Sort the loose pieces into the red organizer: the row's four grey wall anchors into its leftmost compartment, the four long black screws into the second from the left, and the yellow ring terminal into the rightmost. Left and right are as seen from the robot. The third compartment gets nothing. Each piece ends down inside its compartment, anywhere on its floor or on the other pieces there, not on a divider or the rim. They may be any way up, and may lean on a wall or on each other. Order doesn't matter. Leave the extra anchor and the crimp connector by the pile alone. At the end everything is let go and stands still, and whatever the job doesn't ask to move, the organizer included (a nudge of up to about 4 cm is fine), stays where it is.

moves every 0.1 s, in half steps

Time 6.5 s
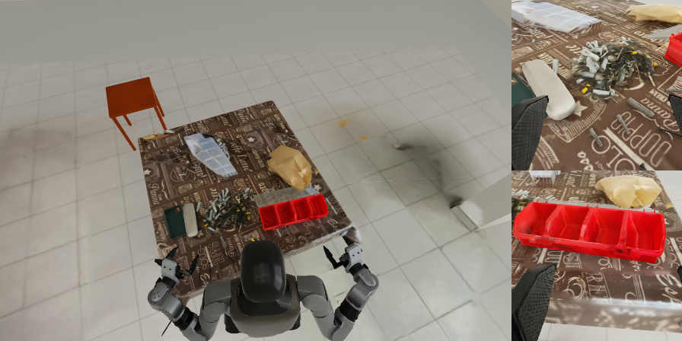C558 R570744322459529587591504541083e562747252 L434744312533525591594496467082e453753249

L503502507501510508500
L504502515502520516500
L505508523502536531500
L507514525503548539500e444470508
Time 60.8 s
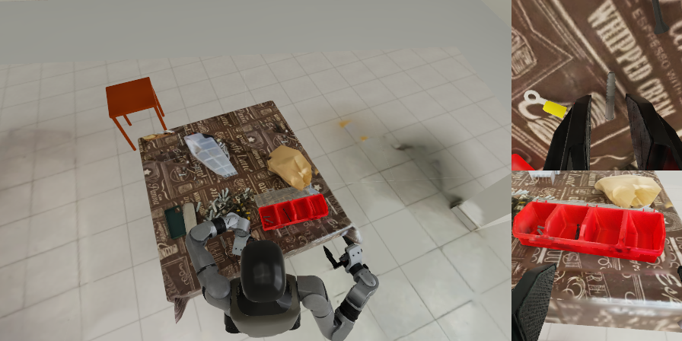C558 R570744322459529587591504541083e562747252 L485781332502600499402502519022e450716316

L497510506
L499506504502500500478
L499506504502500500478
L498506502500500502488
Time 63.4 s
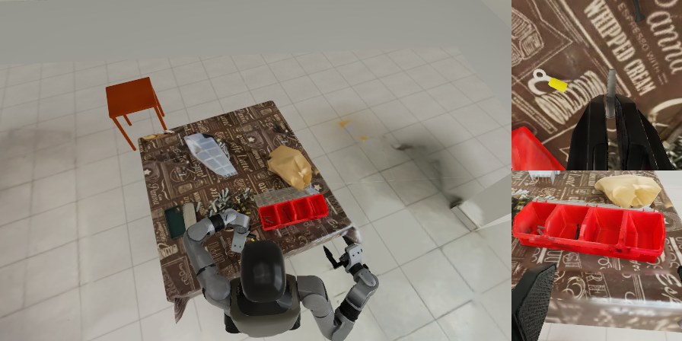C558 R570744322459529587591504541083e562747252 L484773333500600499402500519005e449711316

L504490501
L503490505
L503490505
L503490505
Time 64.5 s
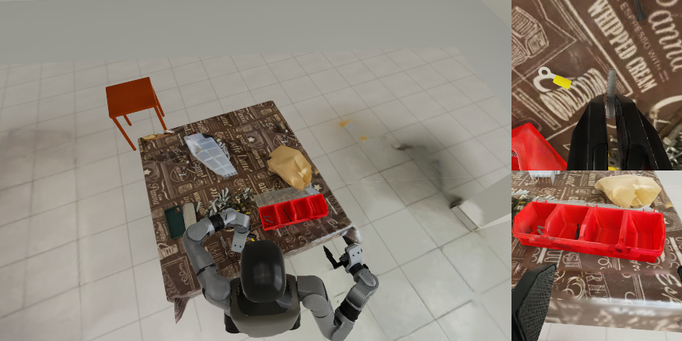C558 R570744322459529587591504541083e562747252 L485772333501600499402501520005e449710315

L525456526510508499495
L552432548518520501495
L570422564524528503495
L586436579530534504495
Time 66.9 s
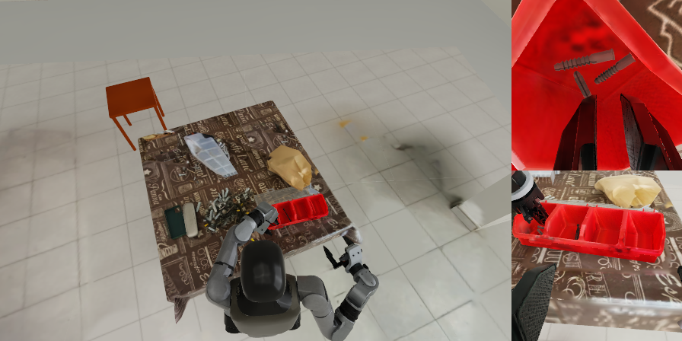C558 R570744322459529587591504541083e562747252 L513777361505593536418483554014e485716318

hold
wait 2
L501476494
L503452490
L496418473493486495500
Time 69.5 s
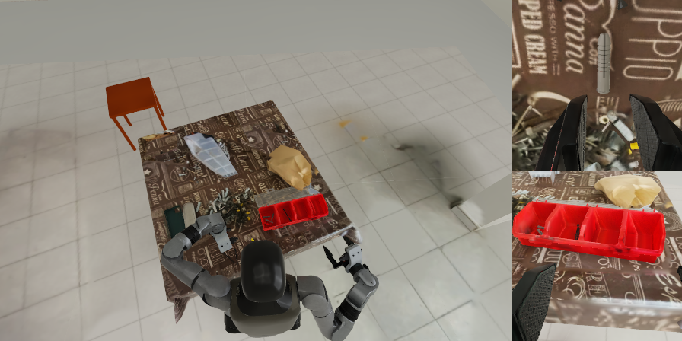C558 R570744322459529587591504541083e562747252 L462771333501600500411501455028e432711301

L504496503
L504498501
hold
hold
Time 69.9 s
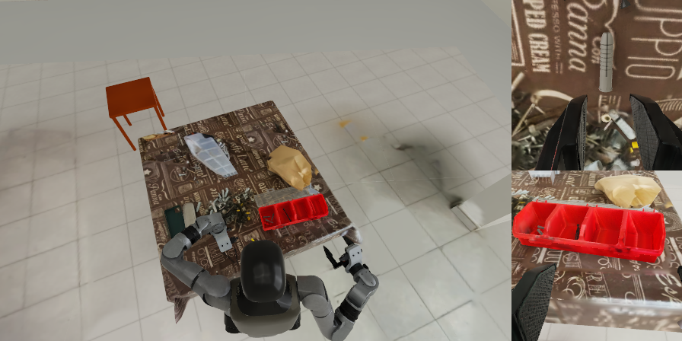C558 R570744322459529587591504541083e562747252 L462770333502600500411502455028e432712301

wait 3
L501518494500502500500
L503538490502504500500
L501550492
L501552496
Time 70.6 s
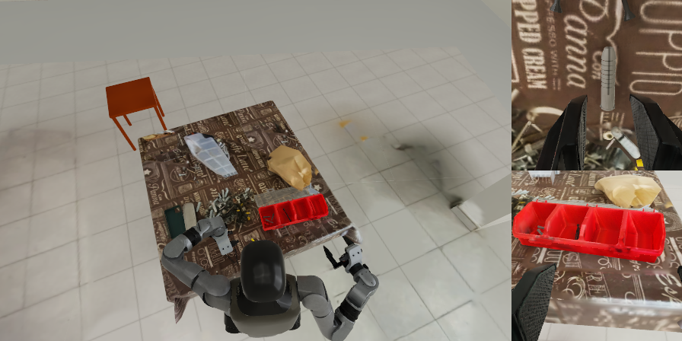C558 R570744322459529587591504541083e562747252 L463776331503600500410503457028e432714301

L498540500
L495530503
L493518503
L496514499
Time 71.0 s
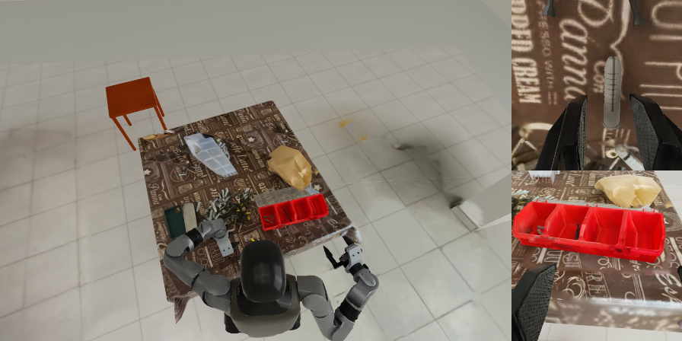C558 R570744322459529587591504541083e562747252 L463781331503600501410503457028e433716302

L496508499499500504472
L496506499498500502472
L496504499498500502484
L496504499500500502490
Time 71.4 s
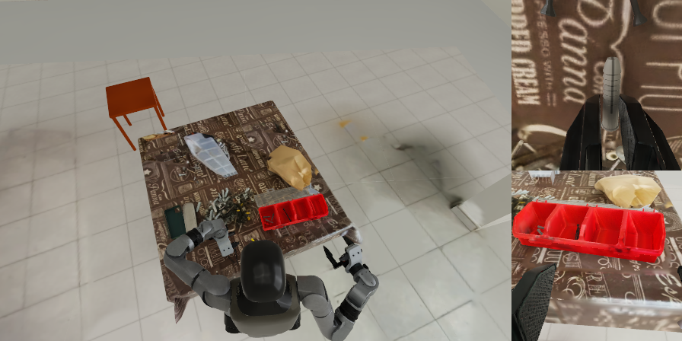C558 R570744322459529587591504541083e562747252 L463781331503600500410503457010e433716302

L496504499500500502490
L496504497500500502490
L496488497
L496474497
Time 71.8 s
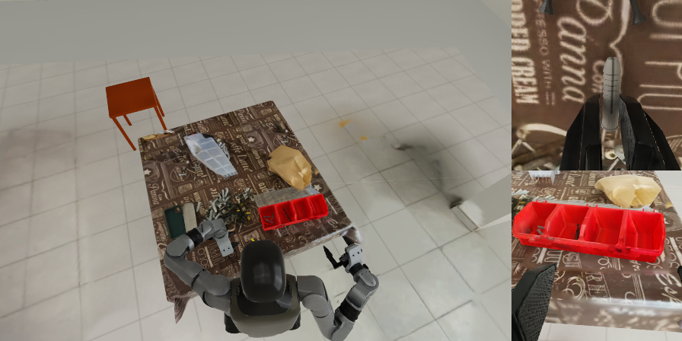C558 R570744322459529587591504541083e562747252 L463781332502600501410502456010e433716302

L498450498
L504432501
L506448501
L508474499
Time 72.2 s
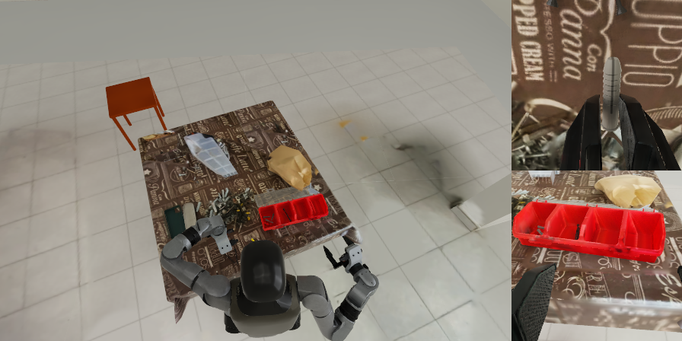C558 R570744322459529587591504541083e562747252 L462773331501600500410501456010e432712301

L508490501
L506492503
L506492503
L505492505
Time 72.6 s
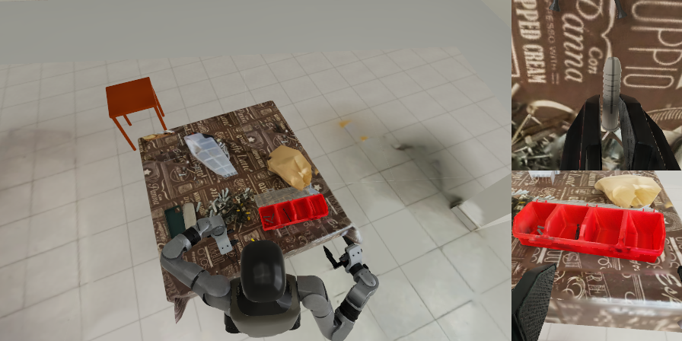C558 R570744322459529587591504541083e562747252 L462772331501600500410501456010e432712301

L504494503
hold
hold
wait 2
L515478508502498500490
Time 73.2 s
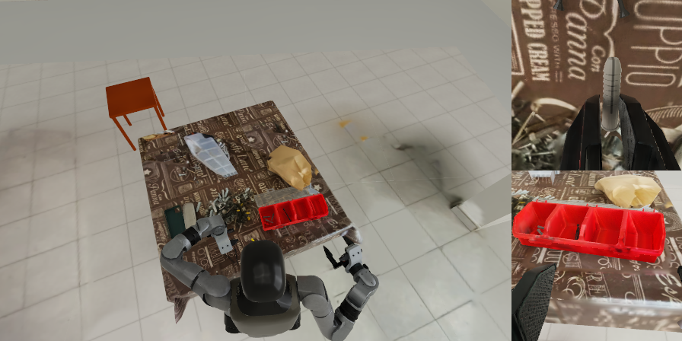C558 R570744322459529587591504541083e562747252 L463771331502600500410502456010e432711301

L532458517
L562430531504490499490
L582416536504486499490
L599414544505480497490
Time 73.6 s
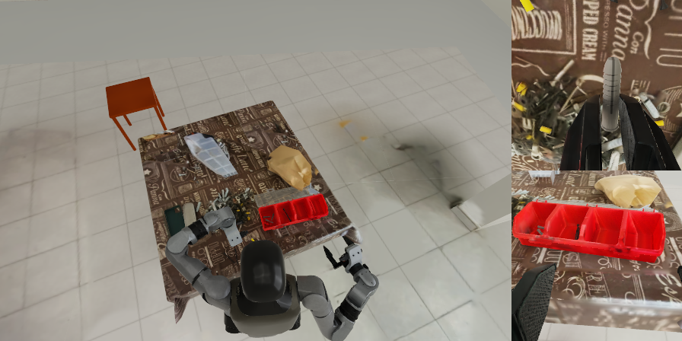C558 R570744322459529587591504541083e562747252 L474759337502600504411504454010e438708307

L606424549505476497490
L615446559507472497490
L618464565507472497490e614474552
L616500569508472497490e623490544
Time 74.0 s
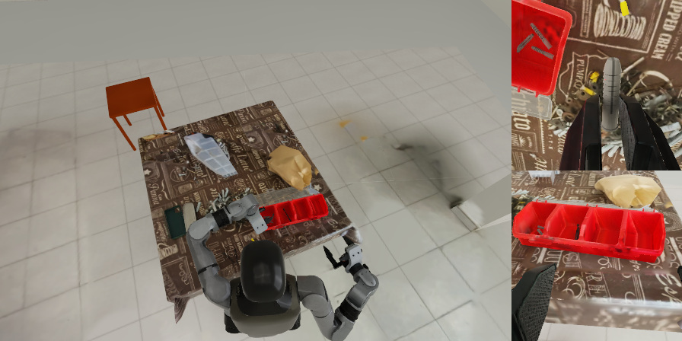C558 R570744322459529587591504541083e562747252 L497749346503600508417507445010e455705317

L607530572508470497490
L578568560508472499490
L555586552510474499490
L521590539508480501490
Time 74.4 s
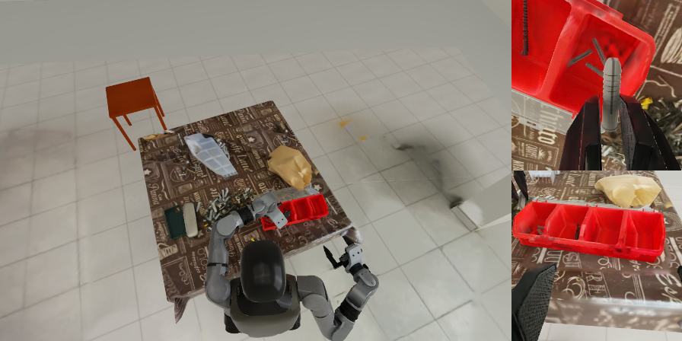C558 R570744322459529587591504541083e562747252 L513761353505599511425511435010e473710320

L510580528508486503490
L497570522508492503490
L498568514505496505490
L492554511
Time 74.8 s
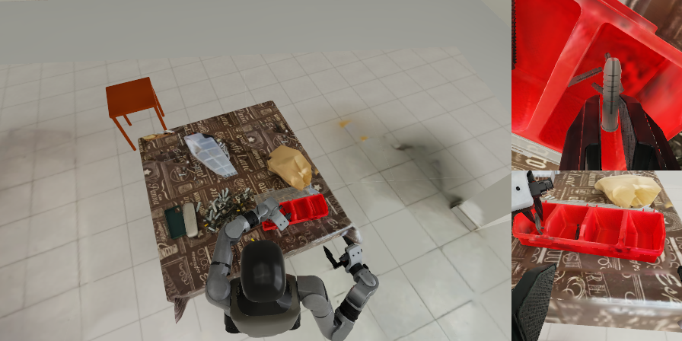C558 R570744322459529587591504541083e562747252 L515773355505599513428512432010e478717320

L493542509
L489524509503500505514
L493514505503502505510
L493506503503502505507
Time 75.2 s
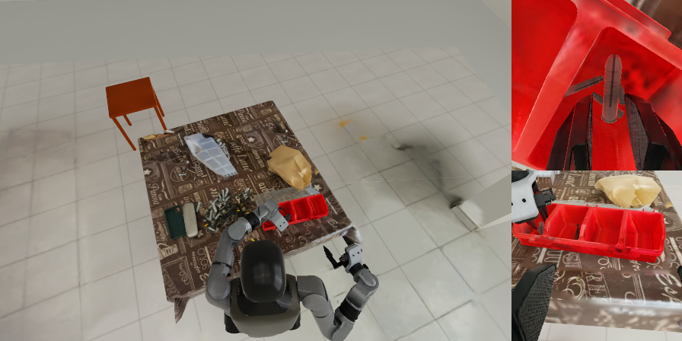C558 R570744322459529587591504541083e562747252 L514777356505599513428513431020e480720319

L493504503
L494504501
L493504503
L496504501
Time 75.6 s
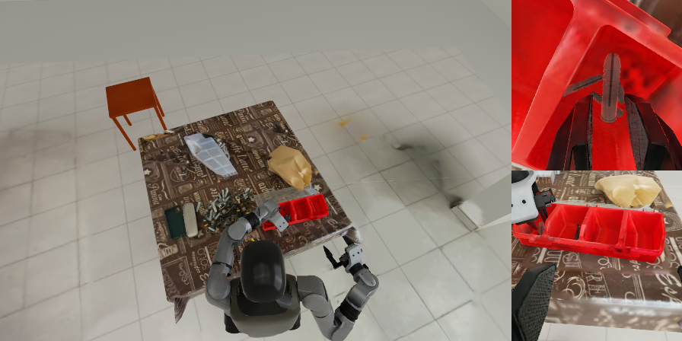C558 R570744322459529587591504541083e562747252 L514777356504599514428512432020e480720319

L496502501
L498502500
hold
hold
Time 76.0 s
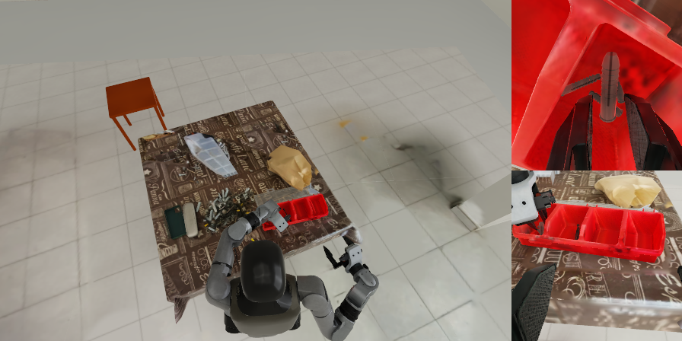C558 R570744322459529587591504541083e562747251 L514777356503599514427512432020e480719319

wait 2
R476500499503488494500 L498472500
R450500499504478486500 L496446499
R418500496508458475500 L477410489497492495500
R404502494511448467500 L465390475493484491500
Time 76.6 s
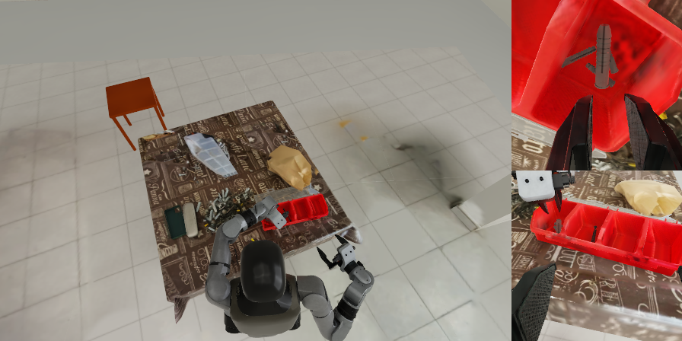C558 R561744322449530581584495555083e562747251 L509768357502599515430512430020e473714320

R400504494513440463500e519484495 L429398458489476490500
R402504494513438463500e532476501 L413414441488476488500
R406502493513436463500 L392444432488472486540
R408500495515438466500 L389460428488472486540
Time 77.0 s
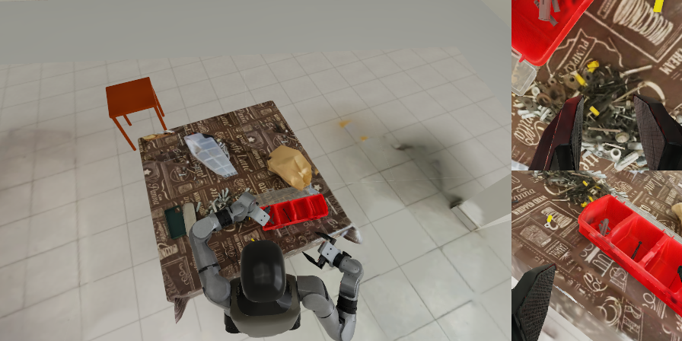C558 R544744321430538560555475580083e567744253 L489755349504599509446510417042e452706316

R416504494513438465500 L383478427488470486540
R418508492513438465500e556468550 L381488429488470486530
R422510491511440465500e558460559 L380492433490470486518
R422512491513440465500 L382494437490470484507
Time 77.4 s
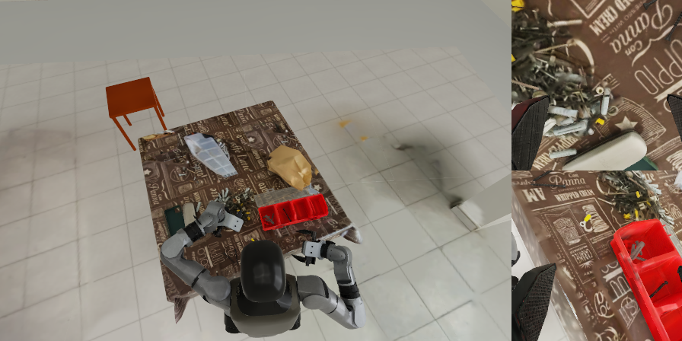C558 R532745319422550538520462590083e576739261 L467753339508600504465507407080e434704302

R426512494513440467500 L381494439490472484500
R430518494511442467500 L379494441492476487500
R432522492509442465491 L388494448493480489500
R434526493507444465491e503452620 L396496453495484489500
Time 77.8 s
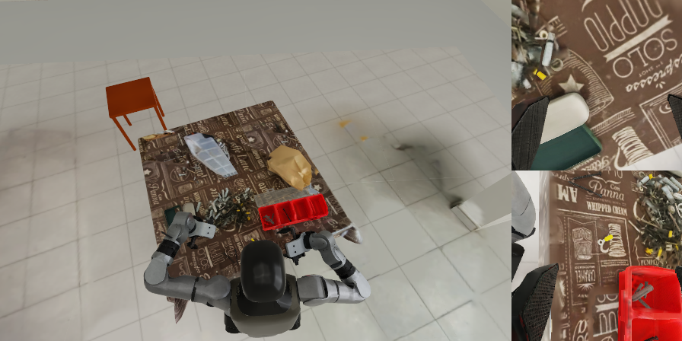C558 R518746318425565512471452583077e581733282 L441753327515599500485503401081e425702282

R437532491507444465486e485458623 L424498467495490491500
R439538491505446462491 L445498476497492493500
R439542491505446462486 L475498490
R442544494506444460491 L489498494
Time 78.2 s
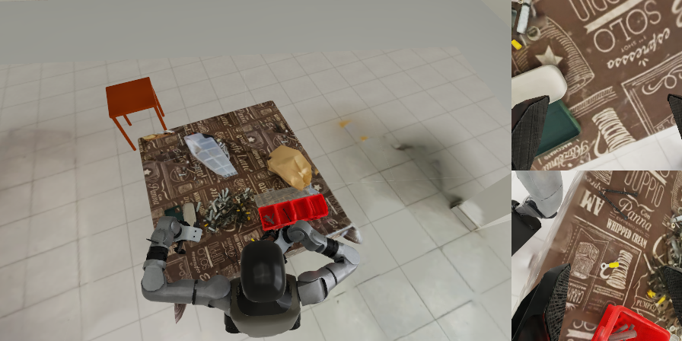C558 R505750316439579491435456562061e573728304 L432753323517599499489501401081e425702278

R446548498508446459486
R445546502512444459490e403472587
R443548504514444460486e395464574
R443550506514444460491
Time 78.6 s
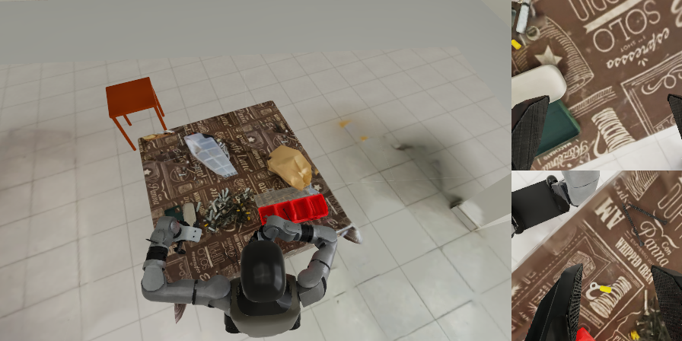C558 R495758315463591478409471531044e556725319 L432753323517598499489501401081e425702278

R436554507514444460486
R436554513517444462490
R437554517519450466486e370468508
R441554518516454470491e374468492
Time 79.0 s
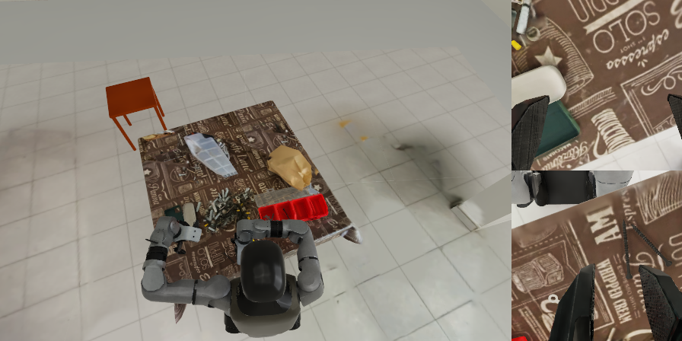C558 R485766313488597477401488499029e535722323 L432753323518598499490501401081e425702278

R457542518513468478495
R468530514508478485500
R482510516507490493500
R490498515507496497500e478484495
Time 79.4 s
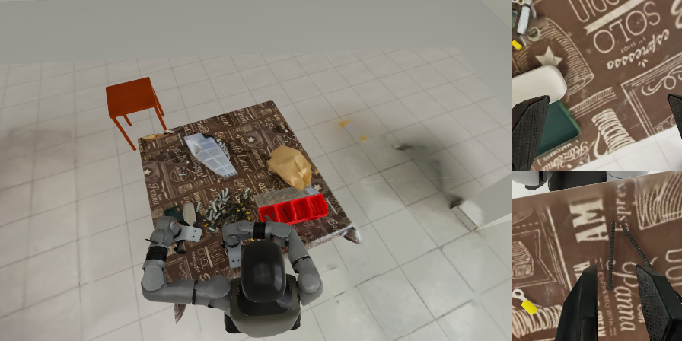C558 R479774314502598480402499481024e521721320 L432753323518598499490501401081e425702278

R496492516
R495492507
R493492507
R493490507
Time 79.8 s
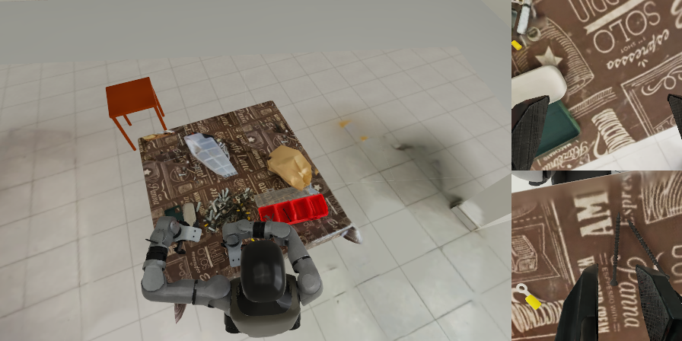C558 R479774315504598482402500481024e521720320 L432753323518598499490501401081e425702278

R493492505
R494494501
R496496501
hold
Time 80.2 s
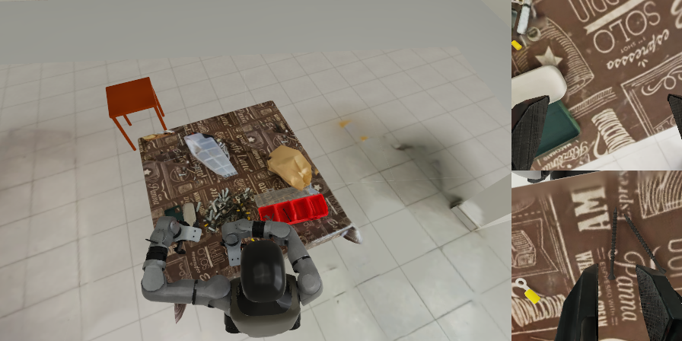C558 R478773316503598483402500481024e520719320 L432753323518598499490501401081e425702278

hold
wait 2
R500518498
R501538496
R505552497
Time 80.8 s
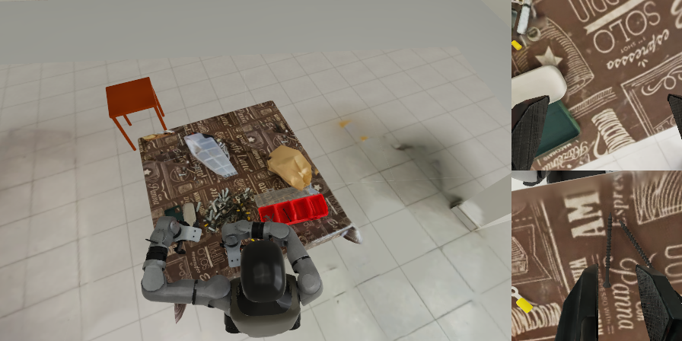C558 R477775315502598481402498481024e520720320 L432753323518598499490501401081e425702278

R506554501
R506544503
R506534503e493504495
R507522505e494496497
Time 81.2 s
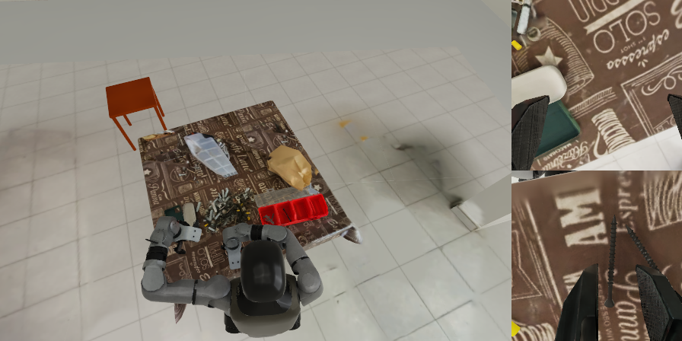C558 R478782315502598483402498481024e519723318 L432753323518598499490501401081e425702278

R508516501
R505510497498500498476
R502506498500500498476
R500504498500500500489
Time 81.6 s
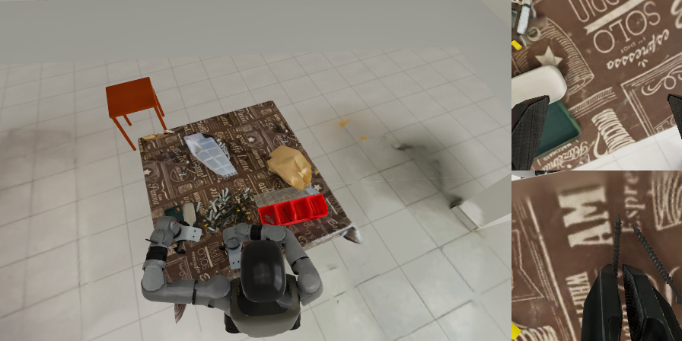C558 R478783315503598483402499481006e518722318 L432753323518598499490501401081e425702278

R502504498
R504504501
R504506501
R504490501
R502476500
R502452498
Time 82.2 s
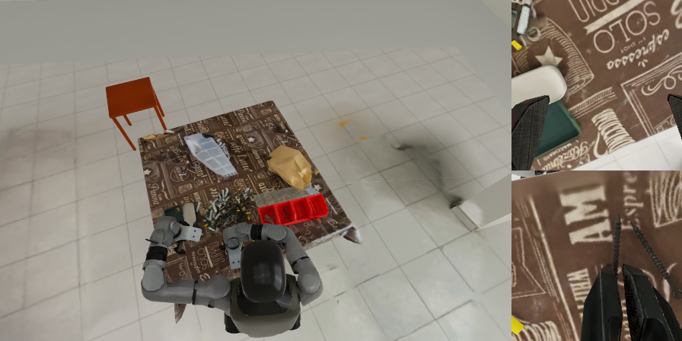C558 R478781315502599483402499482006e519721319 L432753323518598499490501401081e425702278

R501434496
R501452496
R499476494
R499494496
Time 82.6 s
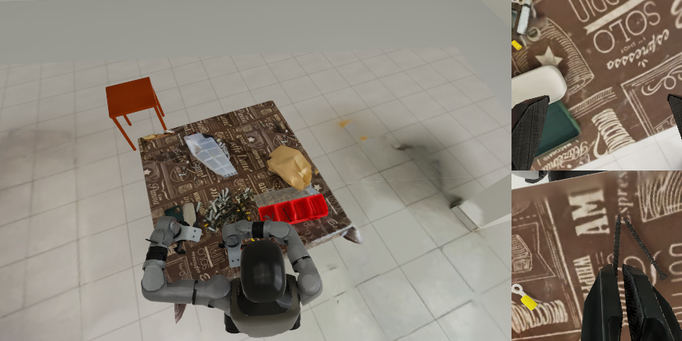C558 R478774315502599483402499482006e520717320 L432753323518598499490501401081e425702278

R500496500
R500496500
R500496500
hold
hold
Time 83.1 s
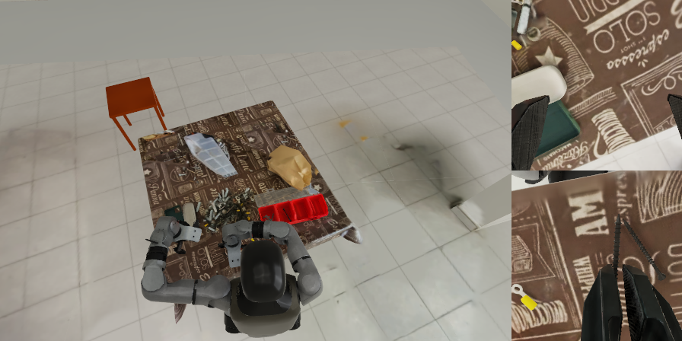C558 R478774315502598483402499482006e521717321 L432753323518598499490501401081e425702278

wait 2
R516482514502498500496
R534466529506496503496
R563446553514494504496
R580438564517488506496
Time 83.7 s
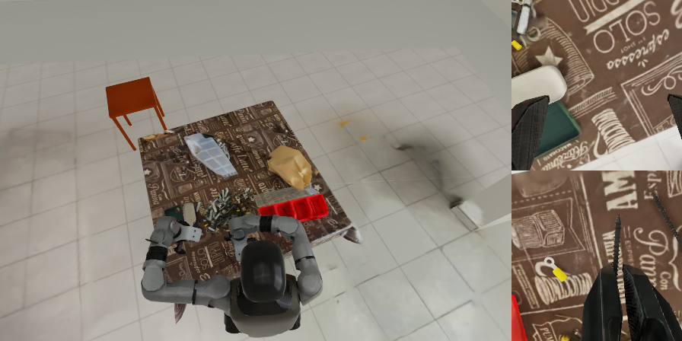C558 R484769321501599487402499482006e526714323 L432753323518598499490501401081e425702278

R595442574521484507496e595438511
R598450578525480510496e593444499
R605468584527480508496
R609482586527480508496
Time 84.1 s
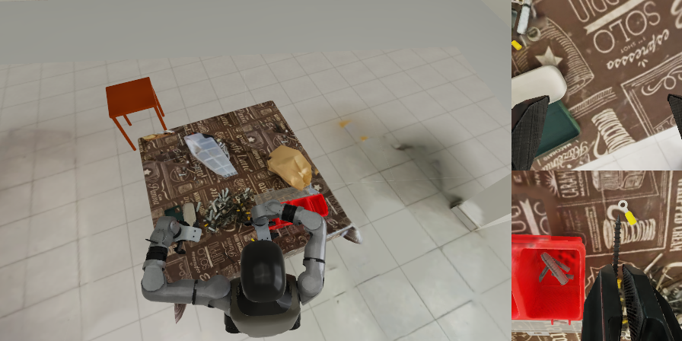C558 R502759336496600501403496475006e544704324 L432753323518598499490501401081e425702278

R610496592527480506496
R612506597527482506496
R604524591526486504496
R599536585524488503496
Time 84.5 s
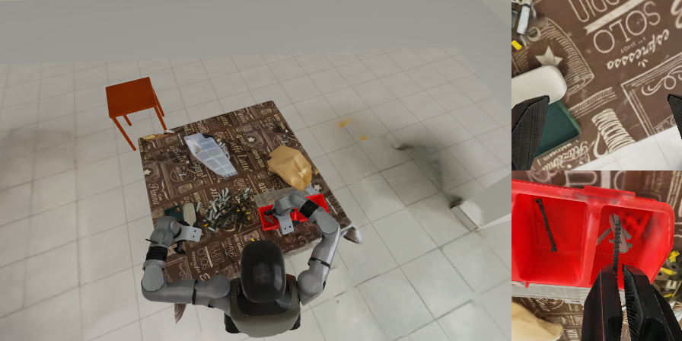C558 R520760351489598515407495464006e556705321 L432753323518598499490501401081e425702278

R576550563518492501496
R560554549516494498496
R534560529510498497496
R523562521507500497496
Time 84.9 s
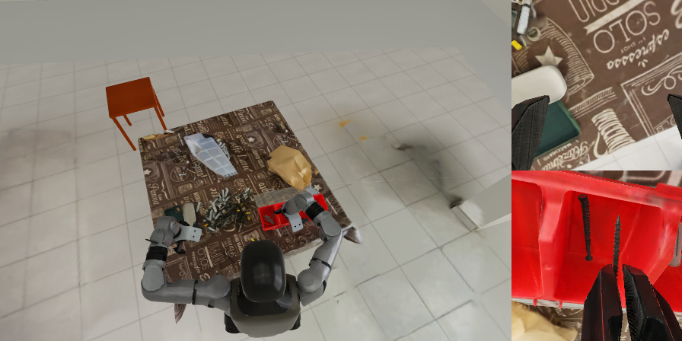C558 R530771359486597521409496459006e559712320 L432753323518598499490501401081e425702278

R510552512
R509540507e498532498
R509524505502502498514e502522498
R505510505502502498510
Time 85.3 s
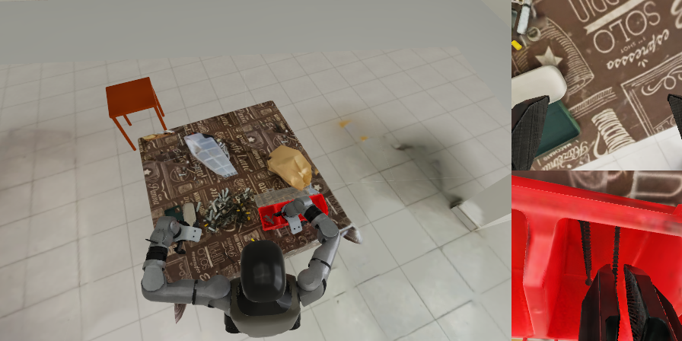C558 R530777359486597521409496459011e559716320 L432753323518598499490501401081e425702278

R507500507504502499507
R505500505
R506502503
R506504501
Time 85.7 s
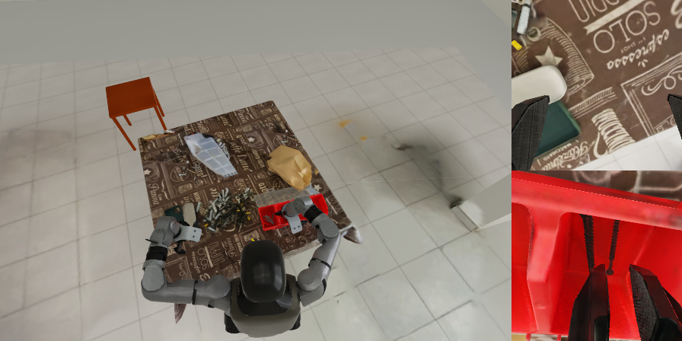C558 R530777360486596523409496460015e559716320 L432753323518598499490501401081e425702278

R504502501
R504502503
hold
hold
